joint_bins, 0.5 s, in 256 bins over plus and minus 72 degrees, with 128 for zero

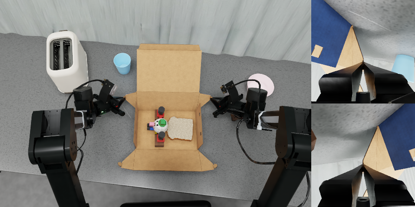R joints -8 123 55 22 -43 -18, 451 -196 82, 57 61 -55, -56 78 29, 2. L joints 4 124 57 21 44 17, 456 170 85, 53 -65 -54, 61 74 -29, 2. Camera 60 52 956, 40 -2 -92, -2 -100 1

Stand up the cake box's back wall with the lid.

126 139 105 192 124 130 0 130 138 104 190 131 127 0
